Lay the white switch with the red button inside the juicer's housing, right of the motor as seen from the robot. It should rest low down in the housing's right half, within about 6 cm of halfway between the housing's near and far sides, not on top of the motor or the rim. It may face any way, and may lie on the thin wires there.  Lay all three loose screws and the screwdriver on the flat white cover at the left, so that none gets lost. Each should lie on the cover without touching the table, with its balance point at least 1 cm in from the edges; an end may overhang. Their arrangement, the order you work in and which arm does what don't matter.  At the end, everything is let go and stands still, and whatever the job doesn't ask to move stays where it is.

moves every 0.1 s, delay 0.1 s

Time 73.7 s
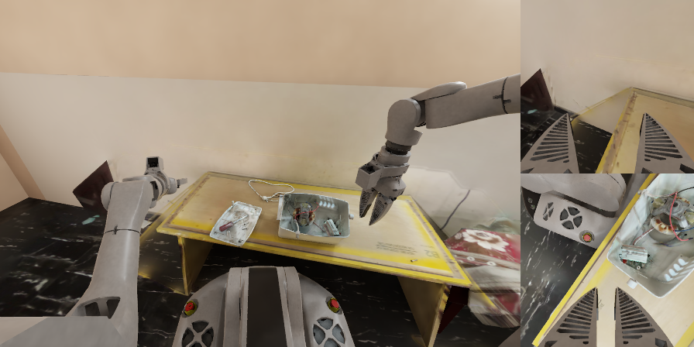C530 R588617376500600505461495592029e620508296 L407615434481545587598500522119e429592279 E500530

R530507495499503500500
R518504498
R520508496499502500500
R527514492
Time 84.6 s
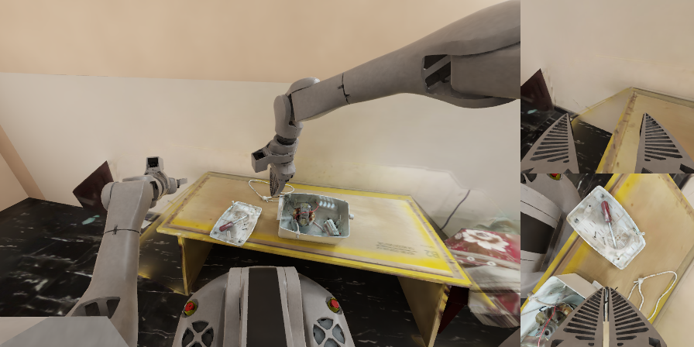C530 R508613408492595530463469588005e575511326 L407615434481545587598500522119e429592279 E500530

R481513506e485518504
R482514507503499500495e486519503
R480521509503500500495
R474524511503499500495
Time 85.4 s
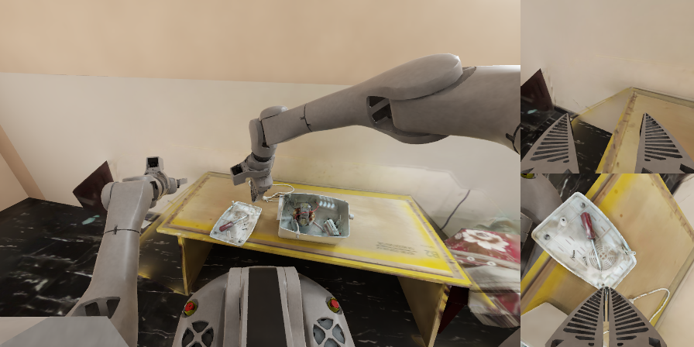C530 R491627415490592537462462584005e560526328 L407615434481545587598500522119e429592279 E500530

R482517505
R486517503502498500495
R488517506
R488519504502499500495
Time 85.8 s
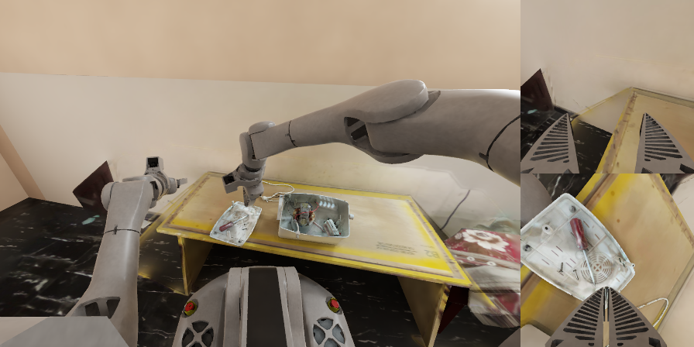C530 R485634417489591540461459583005e553533327 L407615434481545587598500522119e429592279 E500530

R491516503
R495511502
R498509501
R500509501
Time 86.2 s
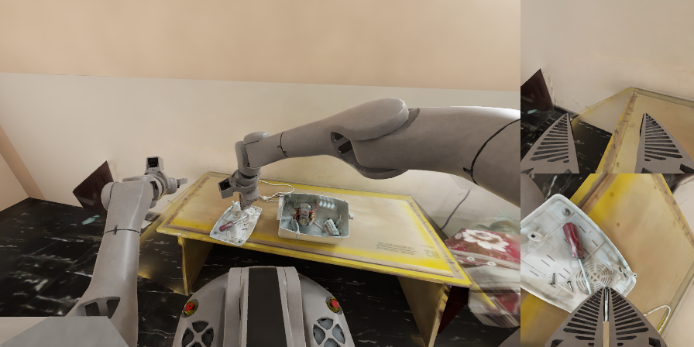C530 R482638418488591541462458582005e549538325 L407615434481545587598500522119e429592279 E500530

R501509501
R502509501
R502508500
R502507500
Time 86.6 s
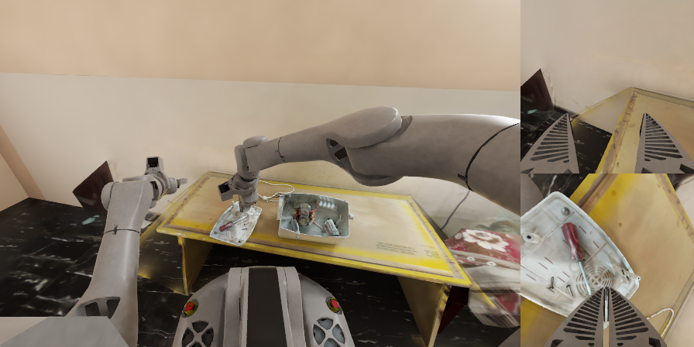C530 R481642417488591540462458582005e547541324 L407615434481545587598500522119e429592279 E500530

R502507501
R502506502
R502504501
R502502501
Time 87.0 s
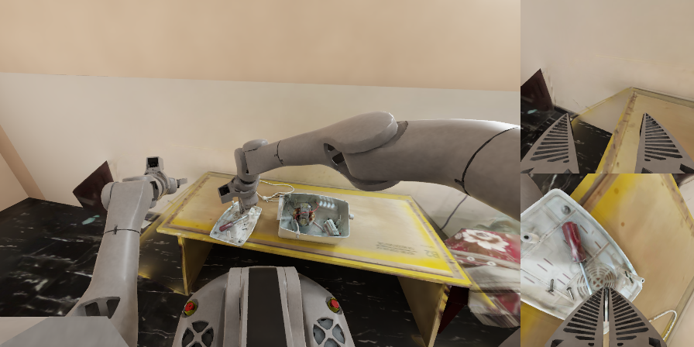C530 R481643418488591540462458582005e546542324 L407615434481545587598500522119e429592279 E500530

R503501501
R503501501
R503500501
R502500501
R501500501
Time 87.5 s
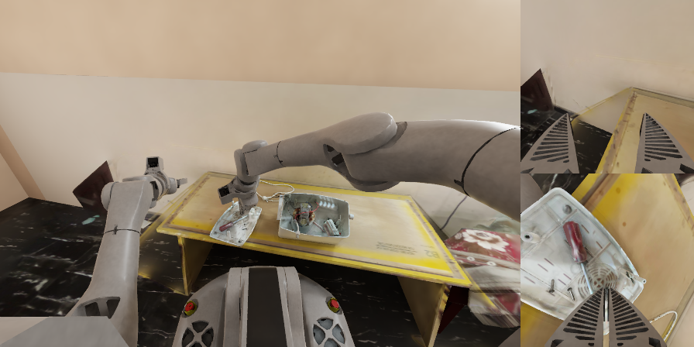C530 R481644417489591541461458582005e546542324 L407615434481545587598500522119e429592279 E500530

R501499501
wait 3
R501499501501500500517
R500499500501500500517
R501492497500500500514
R501486495
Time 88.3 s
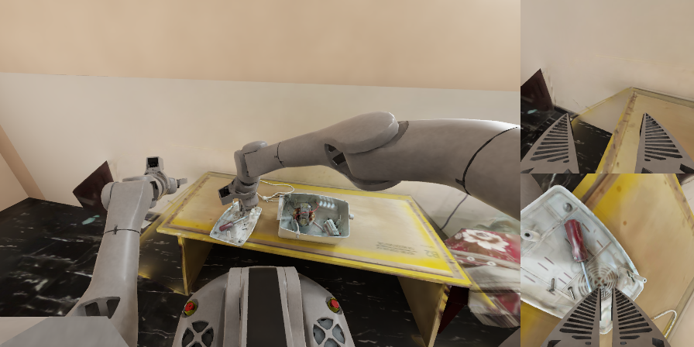C530 R482643417489590541460458582020e548540324 L407615434481545587598500522119e429592279 E500530

R503473492
R503463489
R506452492
R509447495
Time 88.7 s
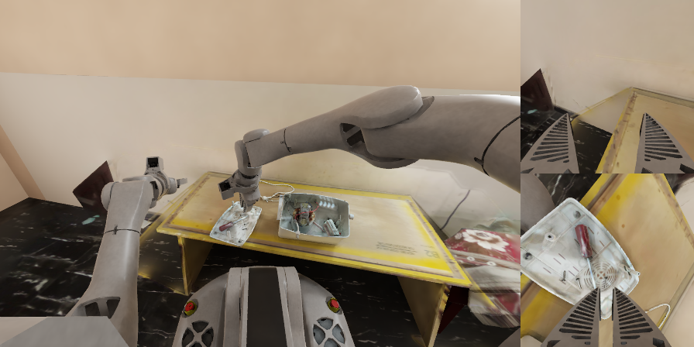C530 R484631413489590541460458581020e555531327 L407615434481545587598500522119e429592279 E500530

R511455500
R510465503e515482501
R505481501e508494500
R501493500
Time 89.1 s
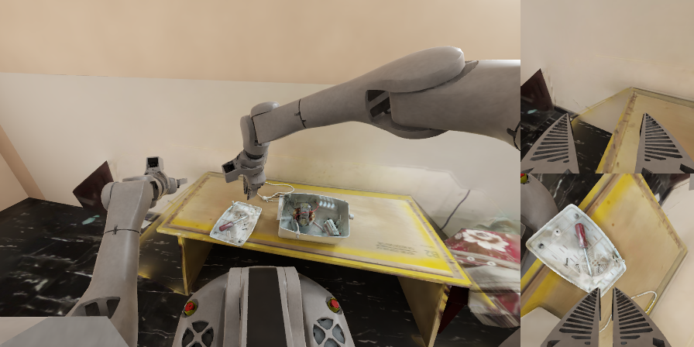C530 R488618414489590541461458582020e561522328 L407615434481545587598500522119e429592279 E500530

R498498498
R497499498
R497499499
R497498499
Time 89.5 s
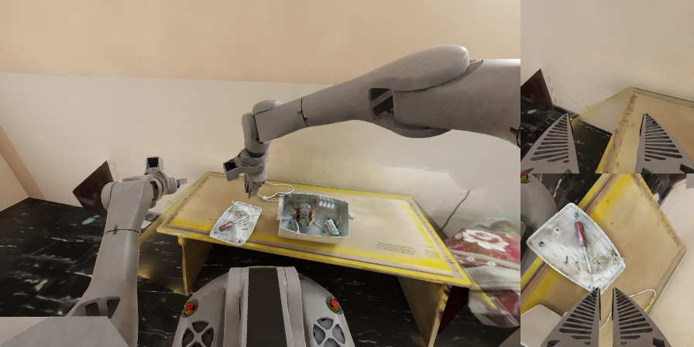C530 R488617414489590541461458582020e561522328 L407615434481545587598500522119e429592279 E500530

R498499499
hold
hold
hold
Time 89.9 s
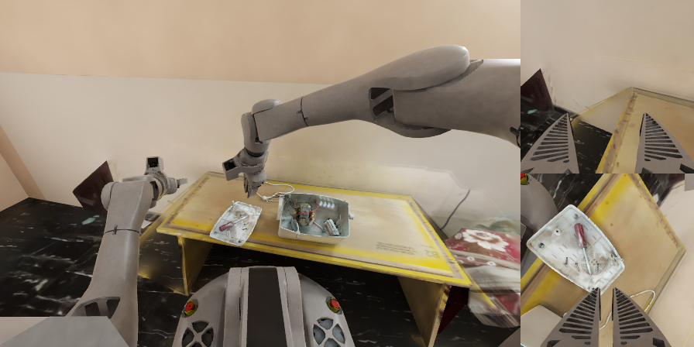C530 R488617414489590541461458582020e561521328 L407615434481545587598500522119e429592279 E500530

hold
hold
hold
hold
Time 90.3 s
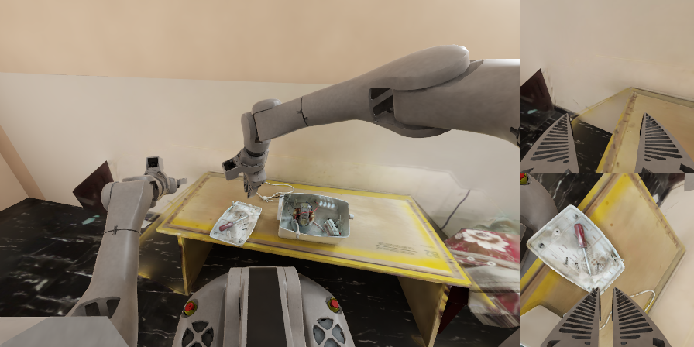C530 R488617414489590541461458582020e561521328 L407615434481545587598500522119e429592279 E500530

hold
hold
hold
hold
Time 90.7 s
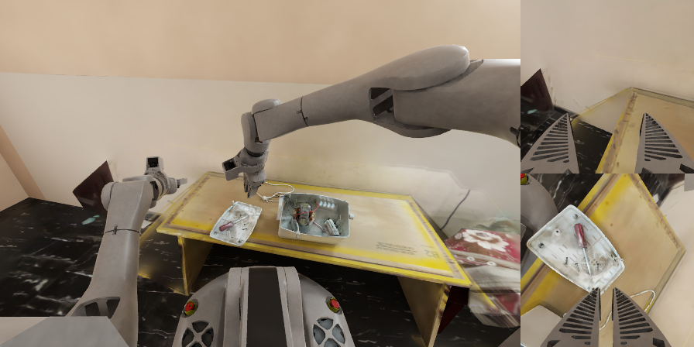C530 R488617414489590541461458582020e561521328 L407615434481545587598500522119e429592279 E500530

hold
hold
hold
hold
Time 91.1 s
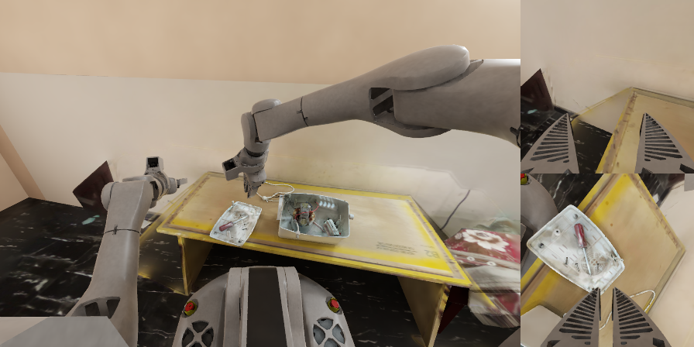C530 R488617414489590541461458582020e561521328 L407615434481545587598500522119e429592279 E500530

done
